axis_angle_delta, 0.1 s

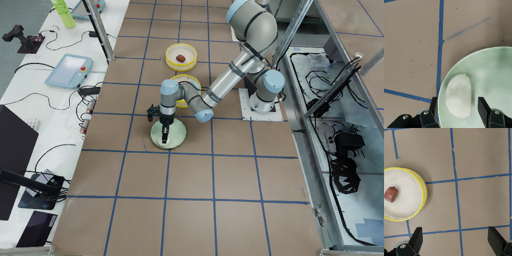R 496 -223 339, 0 0 -100, -9 -100 0, 89. L 582 657 59, 12 38 -92, 4 -93 -38, 59. Camera 469 1130 1012, -3 -49 -87, -100 -2 5

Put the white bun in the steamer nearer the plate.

left position: 0.4 0.9 -2.5; rotation: -1.00 0.04 -0.01 1.2; gripper: 5.8
